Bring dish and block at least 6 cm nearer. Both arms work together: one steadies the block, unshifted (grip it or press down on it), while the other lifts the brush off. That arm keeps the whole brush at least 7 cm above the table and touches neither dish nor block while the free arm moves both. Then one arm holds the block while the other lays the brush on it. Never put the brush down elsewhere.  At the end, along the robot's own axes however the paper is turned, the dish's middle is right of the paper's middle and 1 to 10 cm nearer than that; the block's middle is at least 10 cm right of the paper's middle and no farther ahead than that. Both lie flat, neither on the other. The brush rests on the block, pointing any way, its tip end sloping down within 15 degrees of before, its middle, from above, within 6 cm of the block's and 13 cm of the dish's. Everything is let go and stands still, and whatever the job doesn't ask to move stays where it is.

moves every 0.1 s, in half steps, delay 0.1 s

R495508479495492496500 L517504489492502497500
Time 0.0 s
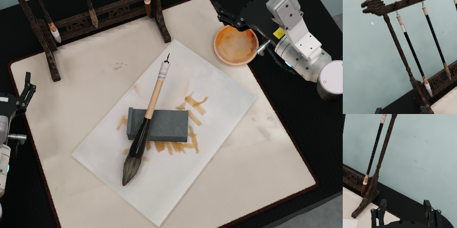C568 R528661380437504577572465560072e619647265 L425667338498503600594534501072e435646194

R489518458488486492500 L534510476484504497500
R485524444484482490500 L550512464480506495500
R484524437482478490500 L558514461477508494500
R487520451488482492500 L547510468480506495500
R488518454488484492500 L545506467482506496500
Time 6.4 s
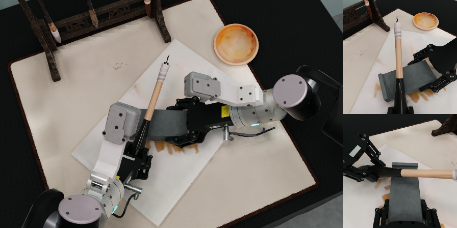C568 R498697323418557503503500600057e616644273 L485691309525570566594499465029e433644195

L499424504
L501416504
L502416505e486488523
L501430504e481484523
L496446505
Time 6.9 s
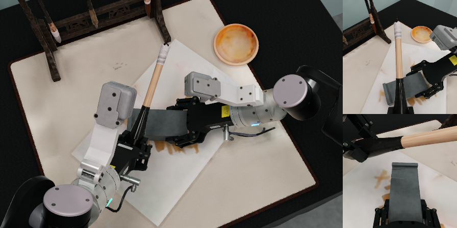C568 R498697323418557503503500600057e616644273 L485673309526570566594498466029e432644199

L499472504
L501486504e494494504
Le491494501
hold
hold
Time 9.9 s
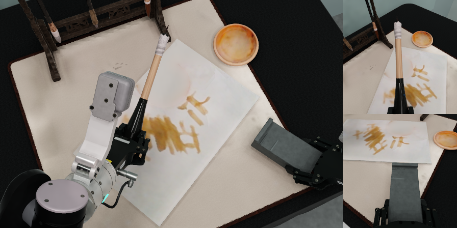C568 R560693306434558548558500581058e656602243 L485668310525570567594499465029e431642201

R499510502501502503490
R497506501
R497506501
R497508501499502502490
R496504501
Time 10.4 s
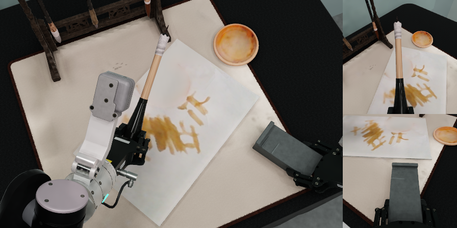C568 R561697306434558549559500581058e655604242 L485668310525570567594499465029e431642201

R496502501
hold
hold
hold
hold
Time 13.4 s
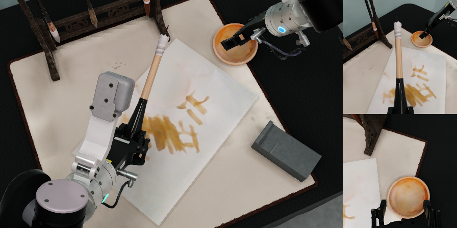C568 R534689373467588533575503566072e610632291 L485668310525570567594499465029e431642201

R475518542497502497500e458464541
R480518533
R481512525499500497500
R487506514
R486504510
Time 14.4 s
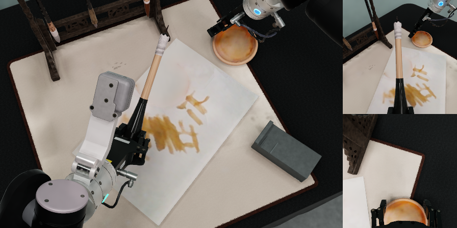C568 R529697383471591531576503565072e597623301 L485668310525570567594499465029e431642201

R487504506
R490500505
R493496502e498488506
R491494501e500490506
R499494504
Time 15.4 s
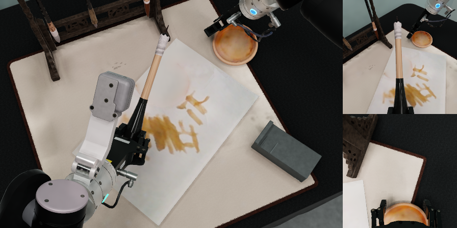C568 R528698384470590531576503565072e595622302 L485668310525570567594499465029e431642201

hold
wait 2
R500506500
R500512500
R500512500
R499512497
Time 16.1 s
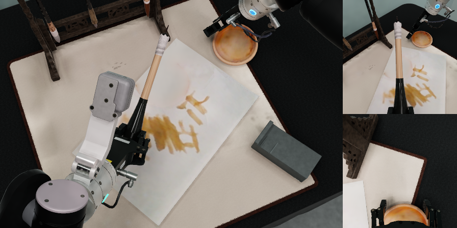C568 R527699385470590531576503565072e595622302 L485668310525570567594499465029e431642201

R499512497
R501514498
R501514498
R501514496
R501514496e497492503
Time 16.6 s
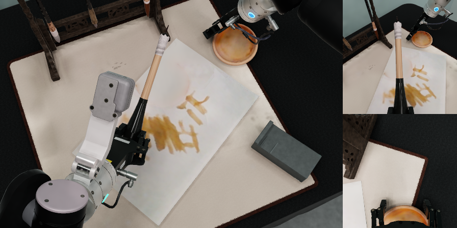C568 R527701385470590531576503565072e594622302 L485668310525570567594499465029e431642201

R501514498e496490505
R500500500500500500500
R500500500
hold
hold
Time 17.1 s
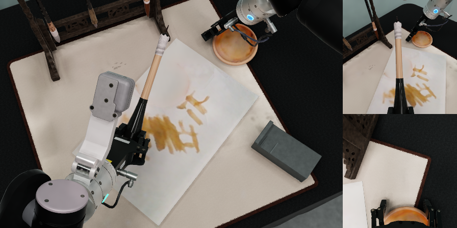C568 R527702384469590531576504565072e594621302 L485668310525570567594499465029e431642201

R500498500
R500492500
R519494481
R538496462
R554504449
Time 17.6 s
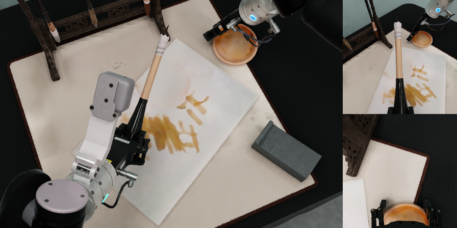C568 R529701382469590531576503565072e598622301 L485668310525570567594499465029e431642201

R552502446
R543502456
R543502456
R549502451e567486472
R547502455e562480475
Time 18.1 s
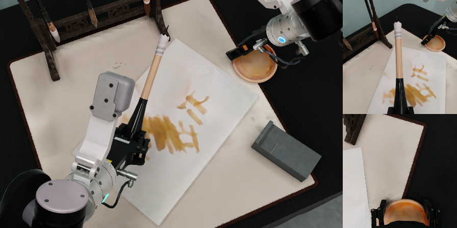C568 R541701370469590531576504565072e615623294 L485668310525570567594499465029e431642201

R548502453
R548502447
R544504452
R535502447
R528500436
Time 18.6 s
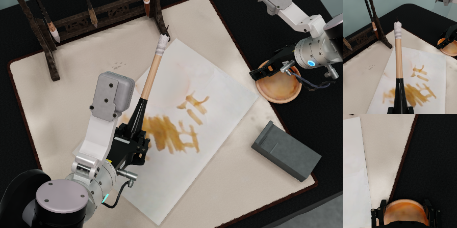C568 R552701358469590531576504565072e630618286 L485668310525570567594499465029e431642201

R522502442
R521502446
R519500450
R517500457
R507466481
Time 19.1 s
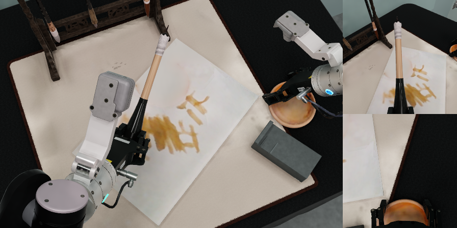C568 R558701345469590531576504565072e638614280 L485668310525570567594499465029e431642201

R498432499
R494446511
R497480509
hold
hold
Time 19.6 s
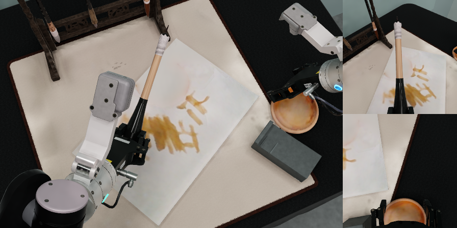C568 R558693344469590531576504565072e641609278 L485668310525570567594499465029e431642201

hold
R501490484509496505500 L524502498500508500490
R504482465515492512500 L548504495502516501490
R506488451513490513500 L566504493502520501490
R507490456513492513500 L572504493500520500490e483478538
R505492460513492513500 L574504494501522498490e480474546
R507496456511492510500 L563504496501522503490
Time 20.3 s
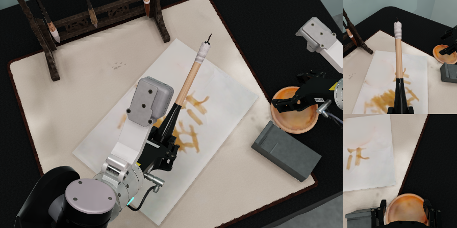C568 R558688337457581540571503570072e648601271 L500669308536569563588499452029e429640207

R507496454511492510500 L568506494499522502490
R506498451511492512500 L574504494500522500490
R507502467506494508500 L546502497500512500490e492480535
R509504456506494506500 L546502497500512500490e491474539
R508498446511494510500 L556504498501518503490
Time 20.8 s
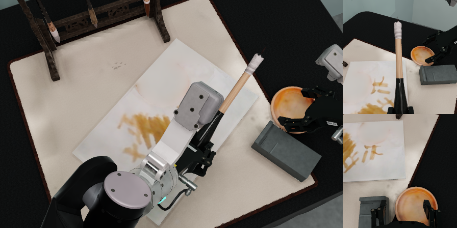C568 R559686329446571545566502575072e651592266 L515670306546569556578499438029e429637217

R511504430509494511500 L574504494503524499490
R509506455504496506500 L547502497503514499490
R511508457503496503500 L542504495500512500490
R509500455506496506500 L550504496500516500490e508478545
R511506449502498505500 L553502495500516500490e507474547
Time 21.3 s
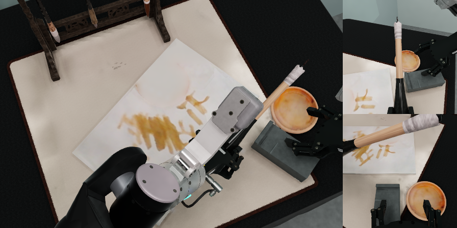C568 R561685317439562549562500578072e652586264 L529670305554568549568499427029e431634226

R508504458502498505500 L536502500501512503490
R506504470 L530500498500508500490
R506504477501500503500 L524500498500506500490
R503500480 L522502497500506500490e503484522
R503502480 L520502498500506500490e500480523
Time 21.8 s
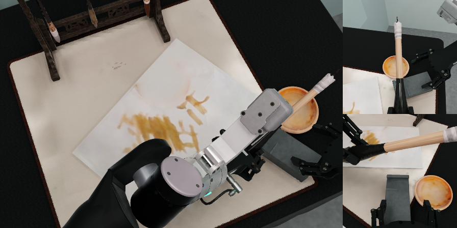C568 R562686309436559550561500579072e652584263 L538671304558568544561499421029e433631233

R503500484500498500500 L514502503501506503490
R503500484501498503500 L515502501
R503502484 L515500499500504500490
R505504485 L515502499500506500490
R503502492 L511502499
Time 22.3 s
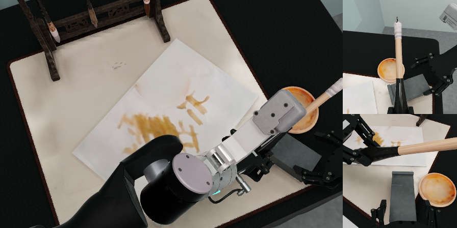C568 R563686305435557549560500580072e652583263 L542671303560568542558500418029e434629237

R501500496 L504500501e497488509
Le496488507
hold
hold
hold
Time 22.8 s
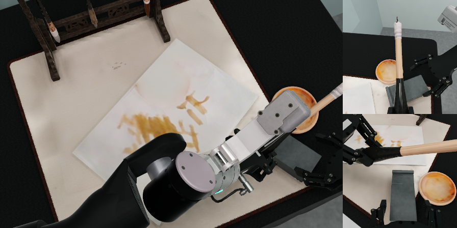C568 R563686305435558549560500580072e652583263 L543671303560568541557500418029e434627239

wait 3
R496520501
R493534502
R495538502
R497524501
R499520502
R499520502
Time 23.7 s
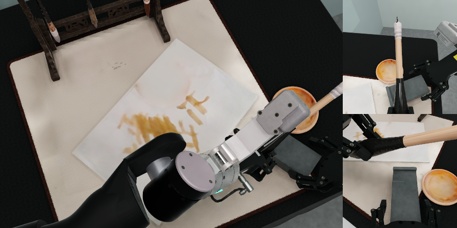C568 R562692305434557549560500580072e652589264 L543671304560568541557500418029e434627239

R499520502
R499518502
R499518502
R499518502
R501518503
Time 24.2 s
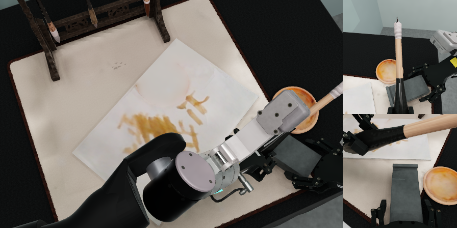C568 R561696305434557549560500580072e652593265 L543671303560568541557500418029e434627239

R502512501
R500506500
hold
hold
hold
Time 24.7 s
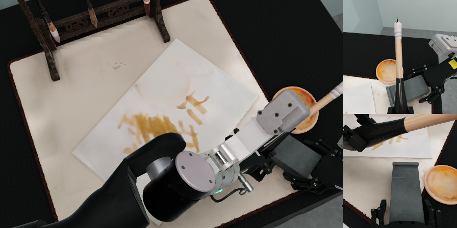C568 R561698305435557549560500580072e651595265 L543671304560568541557500418029e434627239

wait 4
R501500503502500501460
R503500503502500501460
R502500501499502502460
R502500501500500500460
R500500500500500500460
